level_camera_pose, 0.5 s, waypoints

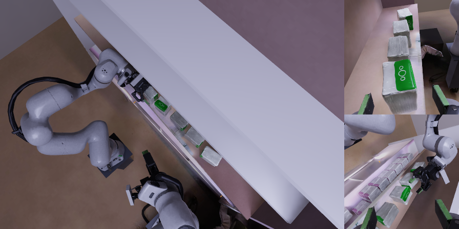R -97 897 72, -39 65 66, -20 -76 63, 87. L -93 1123 417, 72 39 -58, -64 5 -77, 88. Camera 1237, 0 96 28, 100 0 0
R476724268461565566480424563087 L477781354572539442436505423088

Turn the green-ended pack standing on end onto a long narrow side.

R476724268461565566480425563087 L478783357570537440435501424088
